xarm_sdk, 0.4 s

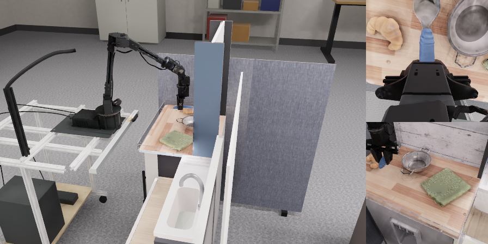R 272 126 62, -2 0 -100, 23 -97 0, 23. Camera 567 -1086 660, -20 86 -48, 97 23 0
arm.set_servo_cartesian([272.3, 125.6, 61.7, -180.0, 1.1, 13.2])
arm.set_gripper_position(355)

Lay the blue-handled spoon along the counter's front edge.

arm.set_servo_cartesian([274.1, 124.6, 65.5, -180.0, 0.7, 13.0])
arm.set_gripper_position(0)
